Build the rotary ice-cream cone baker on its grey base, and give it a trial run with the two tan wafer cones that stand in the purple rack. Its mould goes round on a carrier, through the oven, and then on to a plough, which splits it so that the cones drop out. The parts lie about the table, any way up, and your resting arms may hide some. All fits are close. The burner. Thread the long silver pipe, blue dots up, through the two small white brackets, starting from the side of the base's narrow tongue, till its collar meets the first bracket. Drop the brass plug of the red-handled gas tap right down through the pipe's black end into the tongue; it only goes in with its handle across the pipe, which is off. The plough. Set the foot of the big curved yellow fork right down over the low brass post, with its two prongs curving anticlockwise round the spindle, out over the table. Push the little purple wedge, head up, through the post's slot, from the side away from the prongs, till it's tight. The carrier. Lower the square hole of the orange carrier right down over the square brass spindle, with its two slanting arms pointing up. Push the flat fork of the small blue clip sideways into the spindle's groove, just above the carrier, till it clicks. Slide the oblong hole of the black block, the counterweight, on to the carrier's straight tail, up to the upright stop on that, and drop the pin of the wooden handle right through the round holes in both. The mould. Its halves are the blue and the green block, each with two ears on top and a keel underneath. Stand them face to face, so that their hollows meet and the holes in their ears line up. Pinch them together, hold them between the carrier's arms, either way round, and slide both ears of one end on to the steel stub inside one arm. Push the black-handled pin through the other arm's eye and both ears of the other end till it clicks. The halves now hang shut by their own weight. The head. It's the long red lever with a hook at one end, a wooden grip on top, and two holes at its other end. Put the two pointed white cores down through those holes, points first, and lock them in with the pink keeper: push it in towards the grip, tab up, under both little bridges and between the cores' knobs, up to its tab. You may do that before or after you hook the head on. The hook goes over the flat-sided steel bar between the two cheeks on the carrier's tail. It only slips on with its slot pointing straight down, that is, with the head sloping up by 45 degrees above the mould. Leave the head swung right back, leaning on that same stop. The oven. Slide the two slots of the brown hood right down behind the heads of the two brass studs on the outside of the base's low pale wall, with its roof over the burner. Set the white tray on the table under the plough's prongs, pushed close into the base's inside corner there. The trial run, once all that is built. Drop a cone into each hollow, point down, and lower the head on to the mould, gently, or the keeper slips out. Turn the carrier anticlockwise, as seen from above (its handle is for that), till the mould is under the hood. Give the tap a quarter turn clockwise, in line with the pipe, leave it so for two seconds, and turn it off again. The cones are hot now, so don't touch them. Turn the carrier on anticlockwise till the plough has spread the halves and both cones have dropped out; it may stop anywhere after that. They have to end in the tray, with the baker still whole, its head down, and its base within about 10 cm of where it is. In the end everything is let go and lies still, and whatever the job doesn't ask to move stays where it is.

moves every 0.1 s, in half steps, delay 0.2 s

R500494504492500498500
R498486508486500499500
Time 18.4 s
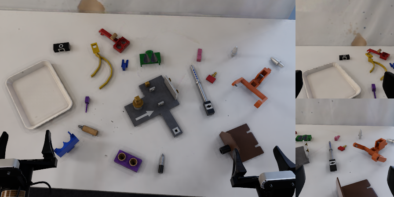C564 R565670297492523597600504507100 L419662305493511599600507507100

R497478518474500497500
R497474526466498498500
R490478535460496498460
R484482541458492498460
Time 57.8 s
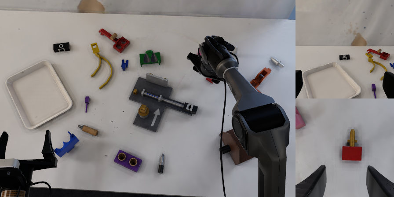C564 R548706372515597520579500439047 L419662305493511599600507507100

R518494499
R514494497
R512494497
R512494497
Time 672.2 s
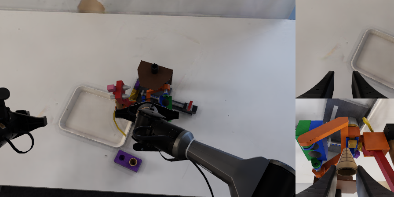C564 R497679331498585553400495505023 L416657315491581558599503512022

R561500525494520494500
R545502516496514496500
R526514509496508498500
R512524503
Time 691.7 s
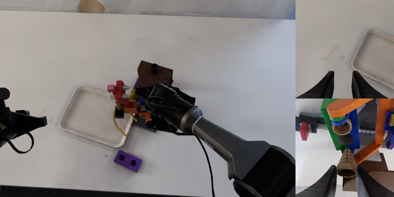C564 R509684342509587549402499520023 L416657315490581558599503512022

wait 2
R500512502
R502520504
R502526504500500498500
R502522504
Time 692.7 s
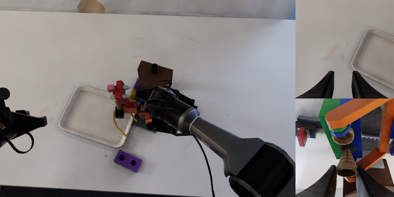C564 R509689343510587549402501520023 L416657315490581558599503512022

R500514502
R500508502
R500504500
hold
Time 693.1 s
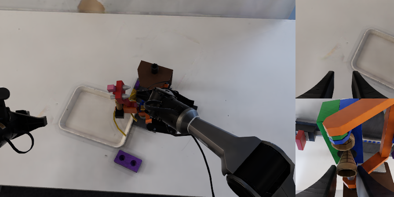C564 R510691343511587549402501520023 L416657315490581558599503512022

hold
R500502500500500498514 L506508502496498492519
R500502500500500498508 L514516503493494486519
R497482488 L528524505489490475509
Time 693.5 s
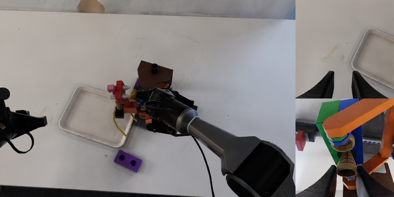C564 R510691343511587549402501520029 L416657315491581558599503512032

R495460476 L536532506484486467500
R507442472500508506500 L547538510480484459500
R516428471501520514500 L551540509478484457500
R531436480501530520500 L553536509478482455500
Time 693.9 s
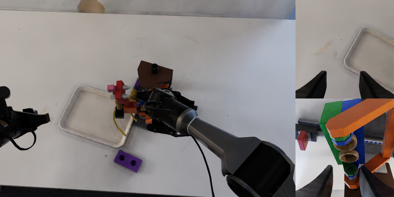C564 R510688341512587549402502521032 L420661316499585553598490519041

R541450488501538524500 L552534507476482457500
R552462493501542526500 L552532507476480457500
R556468493501544524500 L552530507474480457500
R556472491501544524500 L552528507474480457500
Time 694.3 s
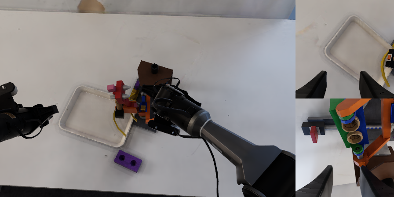C564 R515680340510587548408490537032 L427666318514589544590471531041

R554472491501544526500 L552526507474480459500
R554472489501544526500 L550522507474478459500
R551472487501544526500 L550520507474478459500
R549472485501544526500 L550518507472478459500
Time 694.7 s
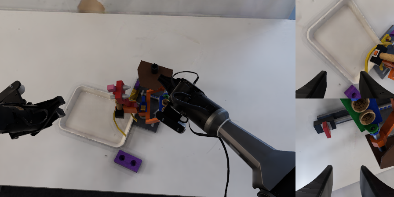C564 R524676340511587547422478558032 L434671319528590534578458546041

R549472485503544526500 L549516509472478461500
R549474483503544526500 L547514512472476461500
R549474481503542528500 L547512512472476461500
R547476481503542528500 L547510512470476462500
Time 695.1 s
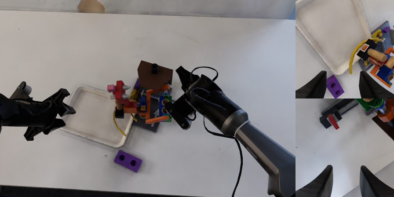C564 R533672339511588547441468574032 L441673321542587527562451562041

R545476480503542528500 L545508512470476462500
R543476480503542528500 L543506514470478462500
R541476480505544528500 L541504514470478462500
R541478480505544528500 L541504516470476462500
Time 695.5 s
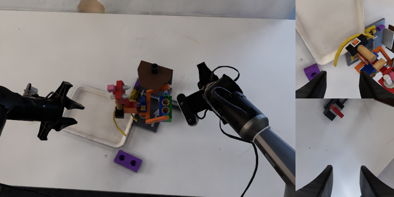C564 R541669336510588546465460585032 L448675324555580521542451576041

R539478478505542528500 L539502518468476464500
R539478478505542528500 L535500520468476464500
R537478476505542528500 L535500520468476464500
R537480476505542528500 L533500522468476464500
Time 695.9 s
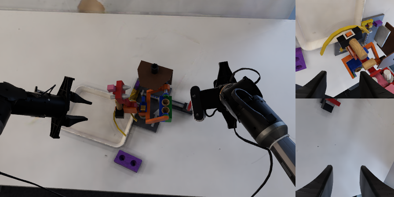C564 R548666334510588547492454588032 L453676327567572518522457588041

R535480474505542528500 L531498524468476464500
R535482472507542528500 L527498527468476464500
R533482472507542528500 L525496527468476464500
R533482472507542528500 L523498525470476466500
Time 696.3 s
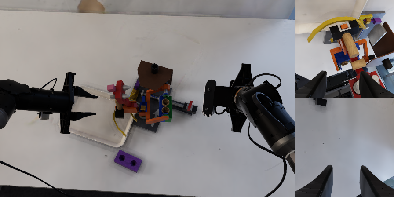C564 R555664330509587548519452585032 L458676331576562517503470595041

R531482472507542528500 L521498525472478467500
R529484472507542528500 L521500519479484475500
R526484471507542528500 L523504515483490481500
R526486471507542528500 L524506509489496487500
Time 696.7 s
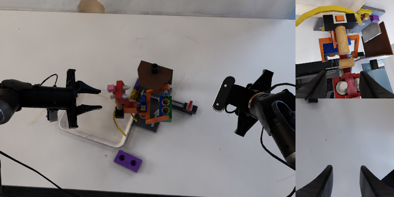C564 R561662326509587549545453576032 L460676335582553520487484598041

R526486469510542530500 L526508507493498490500
R524488469510540530500 L522506503496500494500
R522488469510540530500 L514506501
R520486471509540528500 L508504502
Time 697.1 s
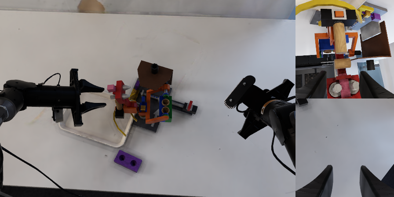C564 R567660322510586550568457560032 L463677337584550520484488598041

R519486473511540527500 L506504502
R518488471511540527500 L506504502
R516488471512540529500 L506504502
R516488471512540529500 L506502500
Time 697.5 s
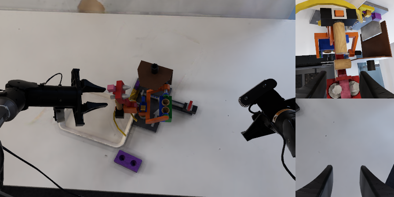C564 R571659317510585552585465540032 L463677337584550519484488598041

R514488471514540529500 L506502500
R514490471514540529500 L504502500
R513490473513538527500 L504502500
R505492484511526519500 L504502500
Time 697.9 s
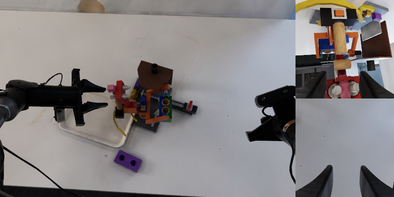C564 R575658312511583555596477517032 L464678337584550519484489598041

R503492486509522518500 L504502500
R503492486509520518500 L504502500
R503490486511522517500 L504502500
R501492490509516514500
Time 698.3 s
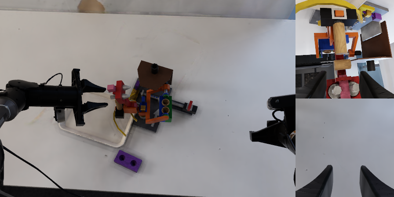C564 R577658309511582556599485501032 L464678337584550519484489598041

R501492490509516514500
R501492490509516514500
R500492492509514512500
R498492494509512510500
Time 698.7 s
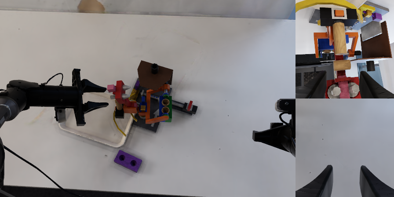C564 R578658307512581557599492491032 L464678337585549519484490598041

R498492496506508508500
R498490498506506506500
R496490498506502504500
R496492500506502504500
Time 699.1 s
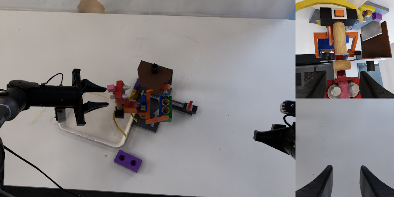C564 R578658306512581558599496485032 L464678337585549519484490598041

R496492500
R496492500
R494492502
R494492502
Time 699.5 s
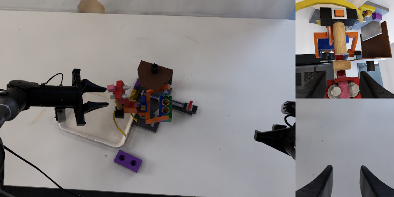C564 R578658306513580558599496484032 L464678337585549519484490598041

R494492502
R494492502
R494492502
R494490502
R494490502
R494490502
R494490502
R494490502 L516508501
R494490502 L530516504
R494490502 L538522508
